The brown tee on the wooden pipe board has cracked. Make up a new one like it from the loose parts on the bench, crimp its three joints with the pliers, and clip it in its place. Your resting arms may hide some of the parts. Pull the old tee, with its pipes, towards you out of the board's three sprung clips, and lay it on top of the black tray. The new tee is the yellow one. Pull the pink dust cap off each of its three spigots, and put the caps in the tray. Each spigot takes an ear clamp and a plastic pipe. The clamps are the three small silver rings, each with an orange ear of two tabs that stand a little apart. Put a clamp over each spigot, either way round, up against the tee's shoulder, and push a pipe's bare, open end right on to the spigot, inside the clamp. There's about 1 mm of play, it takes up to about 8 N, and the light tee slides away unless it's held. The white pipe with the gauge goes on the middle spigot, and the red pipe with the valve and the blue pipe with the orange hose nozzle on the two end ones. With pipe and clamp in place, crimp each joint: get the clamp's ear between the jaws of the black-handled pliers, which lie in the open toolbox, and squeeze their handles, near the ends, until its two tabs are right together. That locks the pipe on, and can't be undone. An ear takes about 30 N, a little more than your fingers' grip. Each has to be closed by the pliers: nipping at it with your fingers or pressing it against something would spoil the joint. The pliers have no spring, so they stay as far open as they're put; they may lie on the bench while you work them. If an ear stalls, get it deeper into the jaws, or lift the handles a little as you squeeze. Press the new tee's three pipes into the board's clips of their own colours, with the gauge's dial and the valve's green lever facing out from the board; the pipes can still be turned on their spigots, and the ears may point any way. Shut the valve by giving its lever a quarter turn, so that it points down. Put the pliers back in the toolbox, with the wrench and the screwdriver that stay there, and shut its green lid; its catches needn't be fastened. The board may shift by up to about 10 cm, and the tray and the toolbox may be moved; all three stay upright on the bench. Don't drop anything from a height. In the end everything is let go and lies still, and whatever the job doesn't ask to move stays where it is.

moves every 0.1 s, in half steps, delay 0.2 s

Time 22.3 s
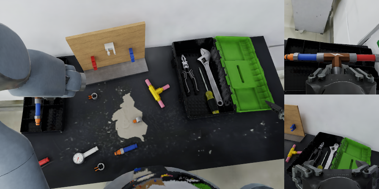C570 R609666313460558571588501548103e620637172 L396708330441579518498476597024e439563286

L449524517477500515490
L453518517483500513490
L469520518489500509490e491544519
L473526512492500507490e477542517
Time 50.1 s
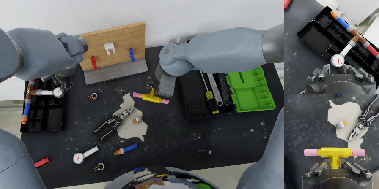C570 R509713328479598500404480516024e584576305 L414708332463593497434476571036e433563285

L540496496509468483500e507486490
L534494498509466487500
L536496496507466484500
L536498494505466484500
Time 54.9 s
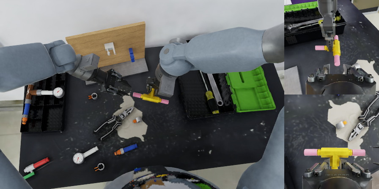C570 R509713328479598500404480516024e584576305 L488703327568573490484501401036e406582282

L508512495
L508508497
L508510499
L510510497
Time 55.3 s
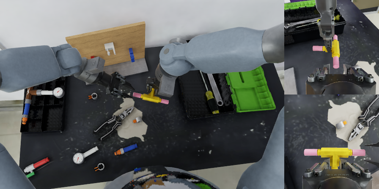C570 R509713328479598500404480516024e584576305 L491706325568573489484500401036e407584284

L510510499
L508510499
L508510499
L506506500
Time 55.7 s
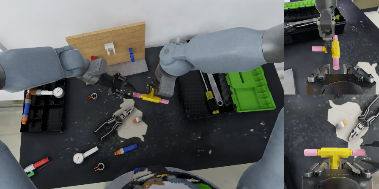C570 R509713328479598500404480516024e584576305 L493708325568573489484500401036e408585285

L502504500
hold
hold
hold
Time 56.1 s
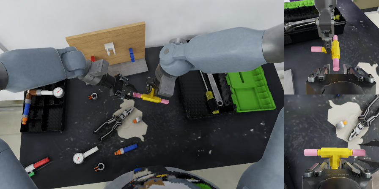C570 R509713328479598500404480516024e584576305 L494709325568573489484500401036e409585286

L500502502500500500465
L500500502500500500465
L500500502500500500476
L500498500500502500486
L500498500500502500486
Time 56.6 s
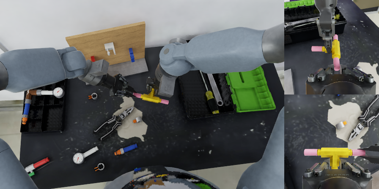C570 R509713328479598500404479516024e584576305 L494710325568573489484500401015e409585286

L500500500500500500486
L484496503
L466492506
L441490508
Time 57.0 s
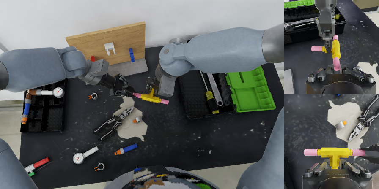C570 R508713328479598500404479516024e584576305 L494709325568573489484500401015e408585285

R504502500 L425490509502500504490
L445494507
L450500501500496506490
L436506492500496508490
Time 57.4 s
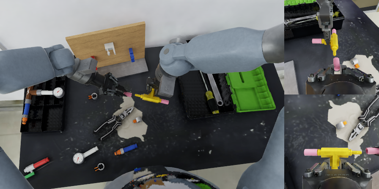C570 R509713328479598500403480516024e584576305 L483708326567573489484500401015e404584282

L423510489499496510490e464494468
L450506491500498506490e473500476
L454504491500496506490
L441506486499496510490
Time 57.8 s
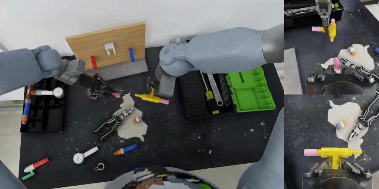C570 R509713328479598500403480517024e584576305 L470710325563577491487499401015e399583277

L425512485499494512490
L450506491500496506490
L450506491500498506490
L439508488501498508490
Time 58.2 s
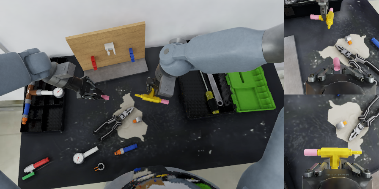C570 R509713328479598500403480517024e584576305 L458711323558581492490498401015e395582272

L425510487501494510490e470498464
L450506491500496508490e478500473
L453506489500496506490
L440506490501496508490
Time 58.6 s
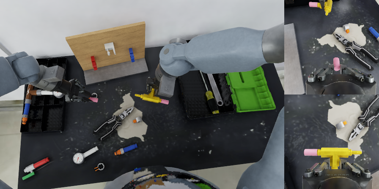C570 R509713328479598500404480517024e584576305 L446713320554584494492498400015e392581268

L425510487501494510490
L452506493501496508490
L450506493501496508490
L438508490501496508490
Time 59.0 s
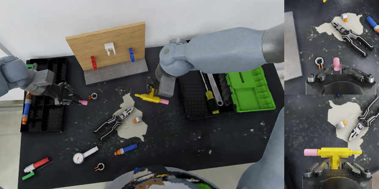C570 R509713328479598500404480517024e584576305 L435715318549587496495498400015e389581263

L425510487499494510490
L448506495500494506490
L448504497502496506490e482506475
L434508490501496510490e478508469
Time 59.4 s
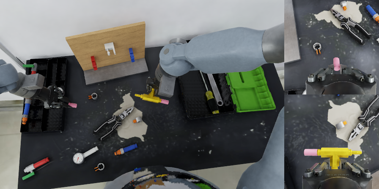C570 R509713328479598500404480517024e584576305 L425717316544590497497498400015e386580260

L424510491501494510490
L450504495502496506490
L454514493502496506490
L456520493502496506490
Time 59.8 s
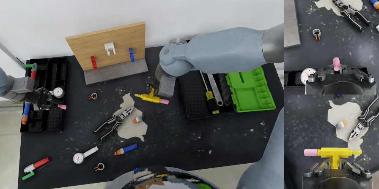C570 R509713328479598500404480516024e584576305 L412719314539592499500499400015e383582255

L454524491502496506490
L462520494500496506490
L478510497
L488514499
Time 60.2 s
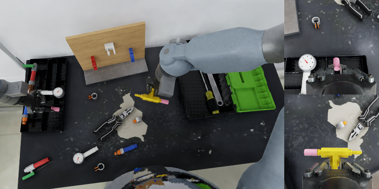C570 R509713328479598500404480516024e584576305 L404723313535594501502500400015e382583254

L492520500
L494520500
L494514502
L496512502
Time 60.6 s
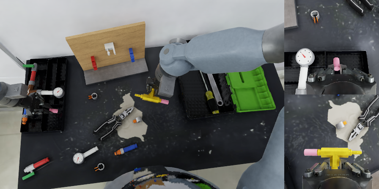C570 R509713328479598500404480516024e584576305 L403726312534594501503500400015e382584255

L496510502
L496510502
L496510504
L498508504
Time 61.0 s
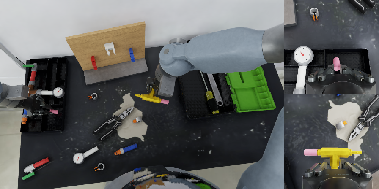C570 R509713328479598500404480517024e584576305 L402728312534594501503500400015e382586256

L498504504
L500500502
hold
hold
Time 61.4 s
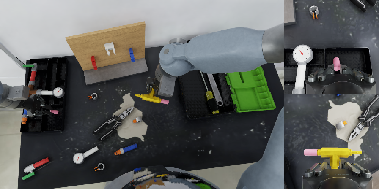C570 R509713328479598500404480516024e584576305 L402730312534594501503500400015e382587257

hold
L500498502502500500514
L500498502502500500511
L500500498500500500509
L498502496
hold
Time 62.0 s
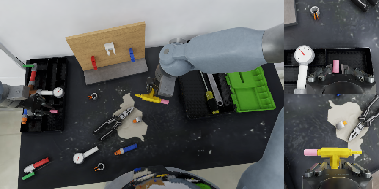C570 R509713328479598500404480516024e584576305 L402729313534594502503501400024e382587257

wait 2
L498462500
L498422500
L501402508
L504404504
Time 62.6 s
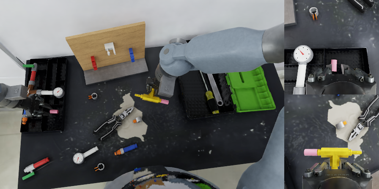C570 R509713328479598500404480516024e584576305 L401725312534594501503500400025e382584255

L504444502
L502480502e495496482
L502500494e493506490
hold
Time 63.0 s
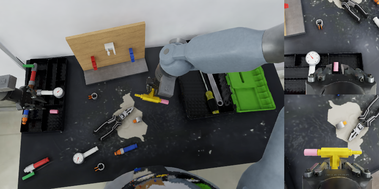C570 R509713328479598500404480516024e584576305 L401710313534594502503501400025e382577247

L504496502
hold
hold
L515498511502498500500e502498504
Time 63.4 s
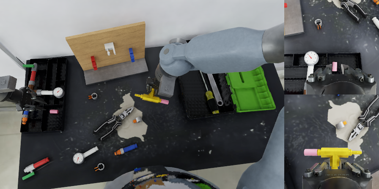C570 R509713328479598500404480516024e584576305 L401710313534594501503500400025e381577247

L550494533506494496500e509494515
L602490560513490491500e520490531
L646490573513488487500e529488548
L680492569511486485500e536490560
L701496555509482487500e544490567
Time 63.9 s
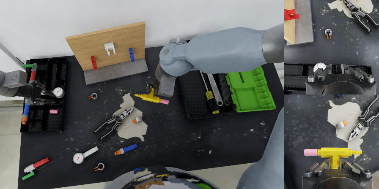C570 R509713328479598500404480516024e584576305 L415709322537592510511507401025e384576251

L709504525505482488500e552492571
L707516487496484494500e557498576
L689528450490486499500e560504574
L670532416486490503500e562508570
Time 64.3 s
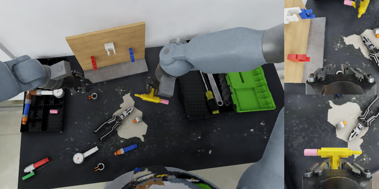C570 R509713328479598500404480516024e584576305 L458709334542588523529511405025e394574266

L637536392483494509500e558512564
L608534382483498511500e555514555
L577528387485502511500e547514545
L550520407489504511500e536512532
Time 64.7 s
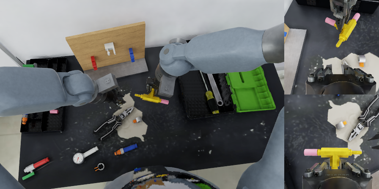C570 R509713328479598500404480516024e584576305 L486715316535592517535504406025e405576278

L528510440494504508500e521508519
L514504473e509504509
L504502494
hold
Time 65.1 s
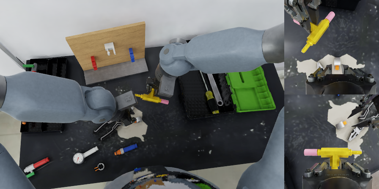C570 R509713328479598500404480516024e584576305 L492718303530595511533501406025e411578283

hold
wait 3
L506518502500500502511
L512534505500502502511
L512536503500502502508
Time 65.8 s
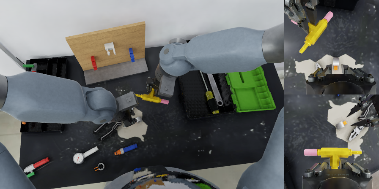C570 R509713328479598500404480516024e584576305 L493719303530595511533501406028e412579285

L510528507
L508516504e519508513
L504514504e515506511
L500514504
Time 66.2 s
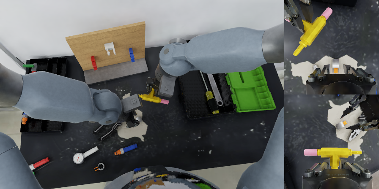C570 R509713328479598500404480516024e584576305 L495725304529595511532501405035e415583288

L502516504
L502514502
L502512502500500502500
L502512502
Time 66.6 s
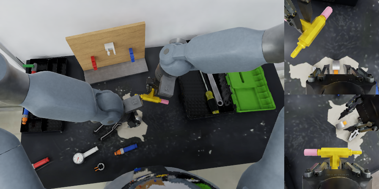C570 R509713328479598500404480516024e584576305 L496727304529595511532501405035e418584290

L502512504e496518506
L502508504e492518501
L500504504
hold
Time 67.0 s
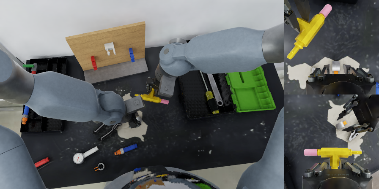C570 R509713328479598500404480516024e584576305 L497730304528595510532501405035e418587292

hold
hold
L500498502500500500465
L500500500500500500465
L500500500500500500476
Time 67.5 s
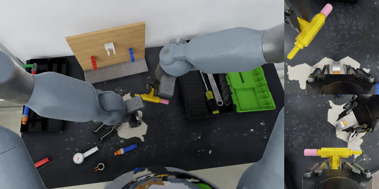C570 R509713328479598500404480516024e584576305 L497730304528595511532501405030e418587292

L500500500500500500483
L500500500500500500483
L500500500500500500483
L484468501512504501490
L468436504522508501490
L454448495528512504490
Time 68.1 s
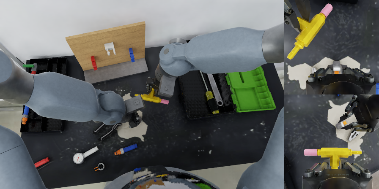C570 R509713328479598500404480516024e584576305 L496729305528595512532503405018e417587291

L448478493534514506490
L443494486534512506490
L443494488534512506490
L441496488532514508490
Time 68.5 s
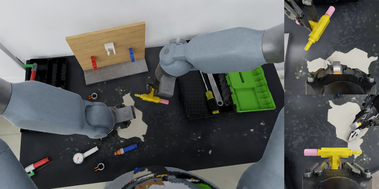C570 R509713328479598500404480516024e584576305 L485720308527590535522530407018e411580285

L440496490532514508490
L436500494532516508490
L432504492530518508490
L426506497526522506490
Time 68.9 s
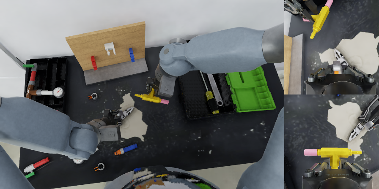C570 R509713328479598500404480516024e584576305 L475719309527581553511552415018e407581283

L424508501522526505490
L419510515520530503490
L421512517518532501490
L418516523516532501490
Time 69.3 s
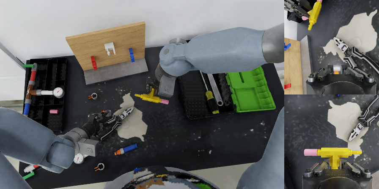C570 R509713328479598500404480516024e584576305 L463719308537570561495567426018e404583281

L427516521512532499490
L449512517508520500490
L457514515508514500490
L472516506508516497490
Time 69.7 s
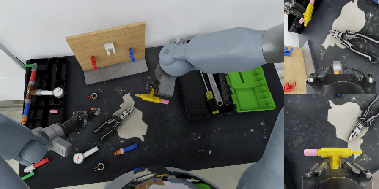C570 R509713328479598500404480516024e584576305 L448722312552563557479574437018e402585280

L461520510506514498490
L469514508506512498490
L477510509504508500490
L486514501
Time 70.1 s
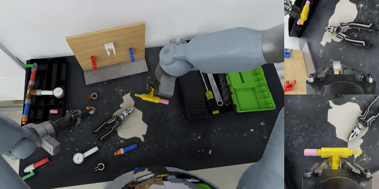C570 R509713328479598500404480516024e584576305 L445724313560559554475578443018e400589280

L494512502502502500490
L498512500
L496512502
L498512502
